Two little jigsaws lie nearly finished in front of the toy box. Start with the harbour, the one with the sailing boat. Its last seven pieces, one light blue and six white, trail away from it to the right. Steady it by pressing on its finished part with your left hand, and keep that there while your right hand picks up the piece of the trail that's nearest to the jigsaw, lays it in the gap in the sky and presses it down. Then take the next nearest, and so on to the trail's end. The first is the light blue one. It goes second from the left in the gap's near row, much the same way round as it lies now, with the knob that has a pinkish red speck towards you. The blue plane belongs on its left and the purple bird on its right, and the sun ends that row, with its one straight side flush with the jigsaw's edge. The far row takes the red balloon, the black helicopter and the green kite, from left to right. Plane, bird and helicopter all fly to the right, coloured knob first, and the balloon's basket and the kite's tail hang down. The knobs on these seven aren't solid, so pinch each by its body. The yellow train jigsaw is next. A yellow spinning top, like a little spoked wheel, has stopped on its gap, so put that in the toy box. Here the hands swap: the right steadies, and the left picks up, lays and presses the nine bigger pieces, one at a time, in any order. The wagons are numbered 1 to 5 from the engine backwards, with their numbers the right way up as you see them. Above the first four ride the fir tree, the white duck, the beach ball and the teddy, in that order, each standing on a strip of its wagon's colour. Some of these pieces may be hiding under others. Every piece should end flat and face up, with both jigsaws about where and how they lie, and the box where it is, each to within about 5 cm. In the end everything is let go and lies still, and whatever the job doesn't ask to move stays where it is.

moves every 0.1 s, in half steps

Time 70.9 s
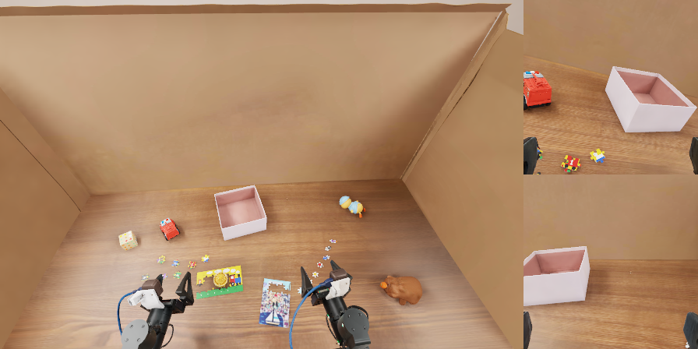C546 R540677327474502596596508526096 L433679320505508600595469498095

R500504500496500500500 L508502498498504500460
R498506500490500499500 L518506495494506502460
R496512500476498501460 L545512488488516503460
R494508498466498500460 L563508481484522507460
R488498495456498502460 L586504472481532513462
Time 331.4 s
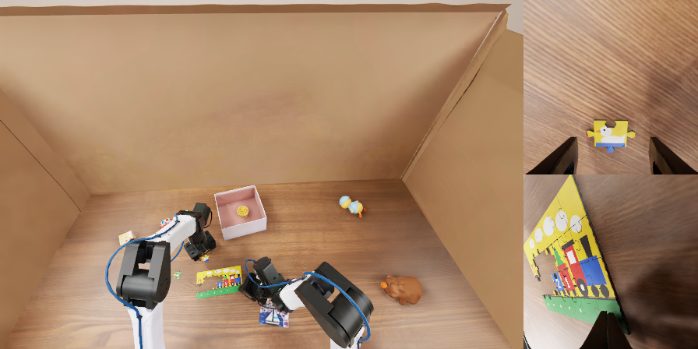C546 R478725325429567521564574478002 L441723355500600499576500564045

R504508498 L501520490
R506508498 L501520488
R504508498 L501520488
R504508498 L499522486
R504508498 L499526482494502500500
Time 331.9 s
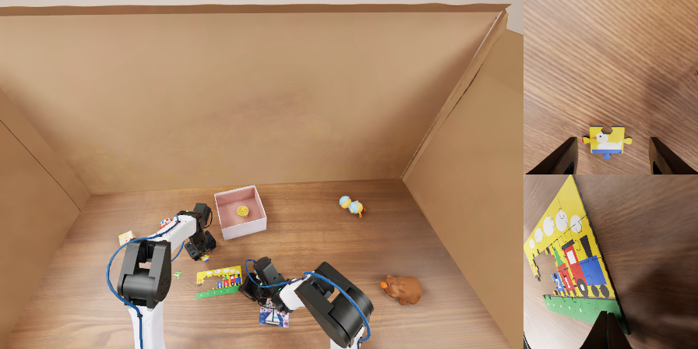C546 R478725325429567521564574478002 L441723356500600500576500564045

R504508498 L499524482494502500500
R504508498 L499522482494502500500
R504508498 L499518482
R504508498 L499518484
R504508498 L499518484
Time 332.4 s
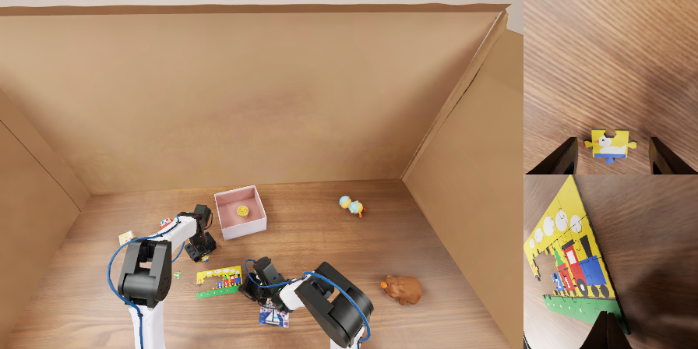C546 R478725325429567521564574478002 L441725355500600499576501564045

R504508498 L501512488
R504508498 L500508492
R504508498 L500504496
R504508498 L500504496
R504508498 L500504496
R504508498 L500504496
R504508498 L500504496
R504508498 L500504496
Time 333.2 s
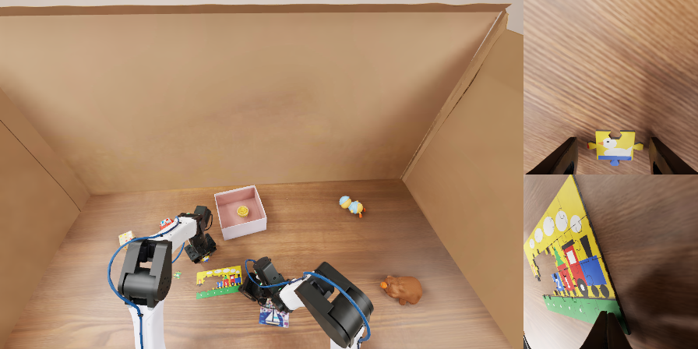C546 R478725325429567521564574478002 L441726354500600498577501564045

R504508498 L500504496
R504508498 L500504496
R504508498 L500504496
R506508498 L500504496
R504508498 L500504496498498500487
R504508498 L500504496498498500487
R504508498 L498504494498500500493
R506508498 L498504492
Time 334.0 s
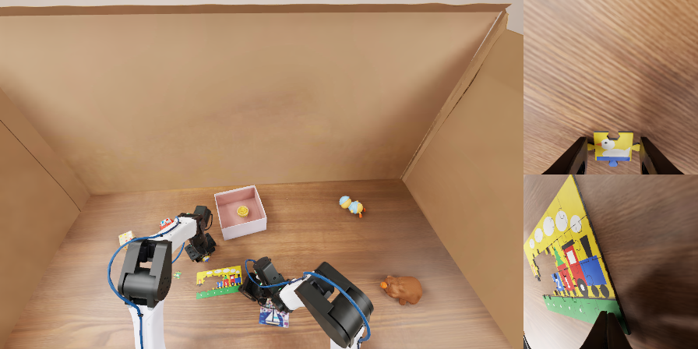C546 R478725325429567521564574478002 L441726354501600499577500564033

R506508498 L498504492
R504508498 L498504492
R504508498 L498490498500500502500
R504508498 L500478502504500500500
R504508498 L502464496504504500500
R504508498 L507450490504508500500
R504508498 L528436465504532496500
R506508498 L551424447506554492500
R504508498 L572428434507570488500
R504508498 L586442430507580486500
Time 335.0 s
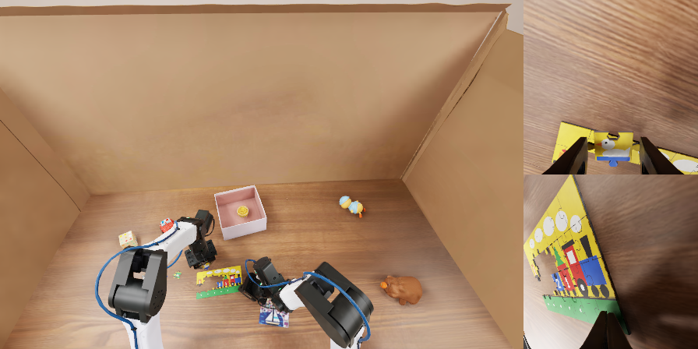C546 R478725325429567521564574478002 L446720343501600495590501544033

R504508498 L575464446505566486500
R506508498 L558474463505550488500
R504508498 L543484484506530492500
R504508498 L534490496510518495500
R504508498 L530490506512510497500
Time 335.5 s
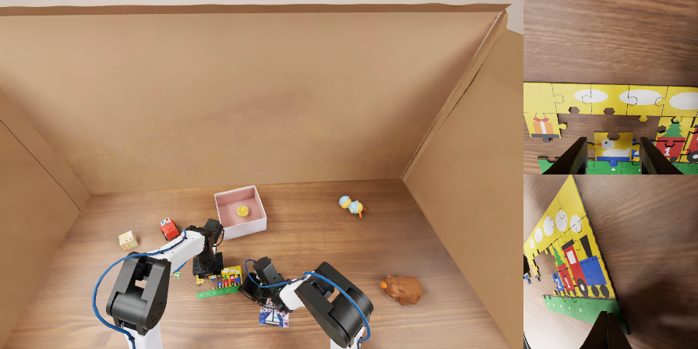C546 R478725325429567521564574478002 L453721335502600492598500521033

R504508498 L526486507510508497500
R504508498 L523482511510506497500
R504508498 L519480511510504497500
R504508498 L517480511508504496500
R504508498 L517478511508504496500
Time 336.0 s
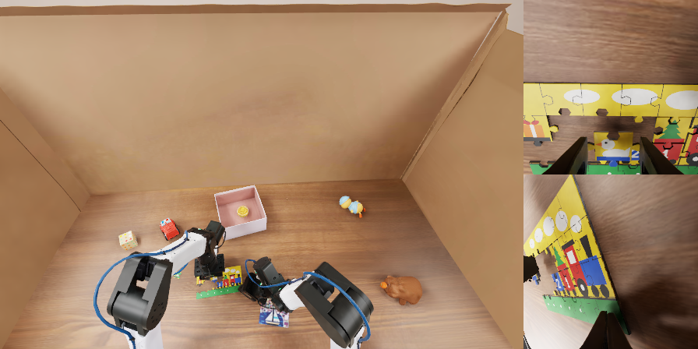C546 R478725325429567521564574478002 L454722334502600492598499520033

R506508498 L517478513510504497500
R504508498 L517478513510504497500
R504508498 L517478511508504496500
R504508498 L515478511508502496500
R504508498 L509480511508500496500
R506508498 L505484510
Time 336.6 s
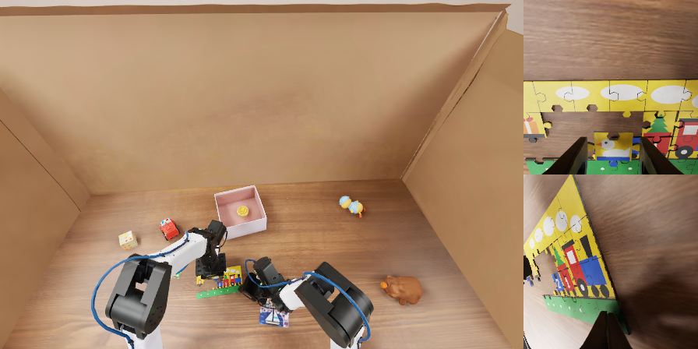C546 R478725325429567521564574478002 L455720335503600496598498518033

R504508498 L506492506
R504508498 L504496506
R506508498 L504498504
R504508498 L502498504
R504508498 L502498504
R506508498 L502498504
R504508498 L502498504
R504508498 L502498504
R506508498 L502498504
R504508498
R504508498
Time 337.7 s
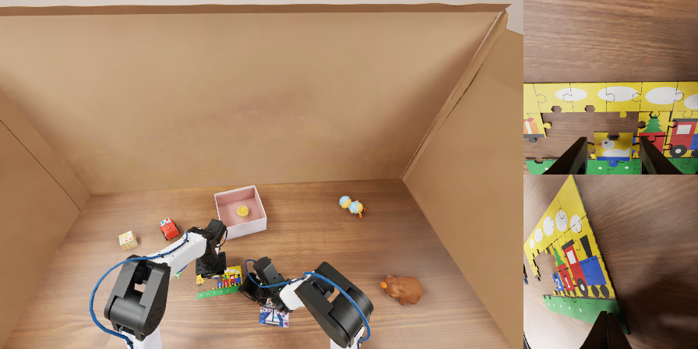C546 R478725325429567521564574478002 L456720336503600497598497518033

R506508498
R506508498
R504508498 L504506500500500502500
R506508498 L508512498
R504508498 L508516496500498504500
R504508498 L502522494498498506500
R504508498 L499526490496498506500
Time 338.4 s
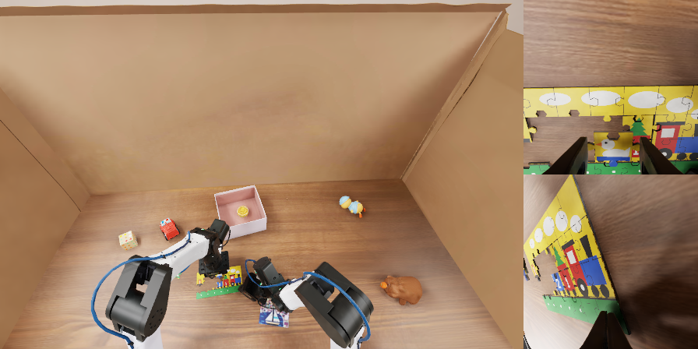C546 R478725325429567521564574478002 L458720337504600500598496518033

R504508498 L495530488494498508500
R504508498 L491534483493498510500
R504508498 L489536481491500510500
R504508498 L487536479491500510500
R506508498 L485536475489500509500
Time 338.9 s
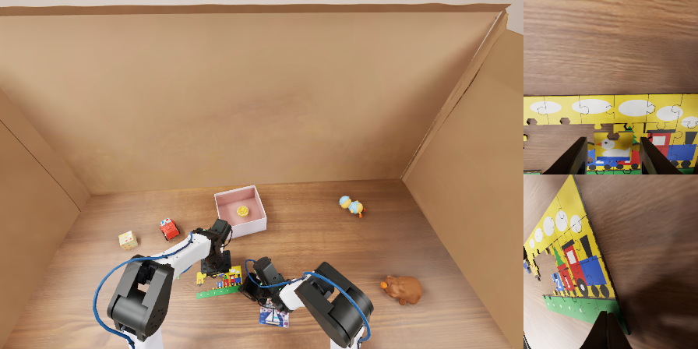C546 R478725325429567521564574478002 L460720338504600503598495519033

R506508498 L485536473487500509500
R504508498 L483536471487500509500
R504508498 L483536473487500509500
R506508498 L483534473487500509500
R506508498 L483534473487500509500
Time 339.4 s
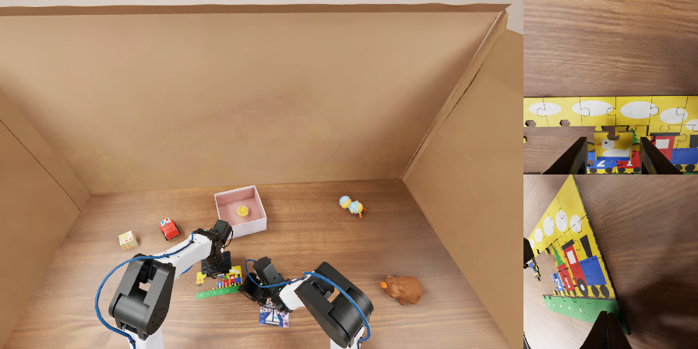C546 R478725325429567521564574478002 L459722338503600501598497519033

R504508498 L487528477490500507500
R506508498 L491514485496500506500
R506508498 L496504494
R504508498
R504508498
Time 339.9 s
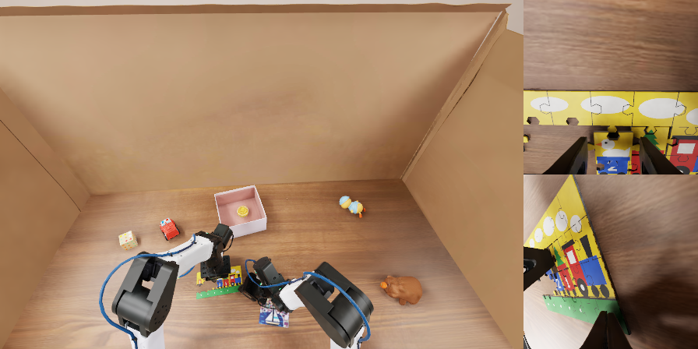C546 R478725325429567521564574478002 L458725335499600498598501519033

R506508498
R504508498
R504508498
R504508498
R504508498
R504508498 L498490504498502496500
R504508498 L495480510498504494500
R504508498 L493470510498504492500
R504508498 L493458514501504490500
R506508498 L495460518505502488500
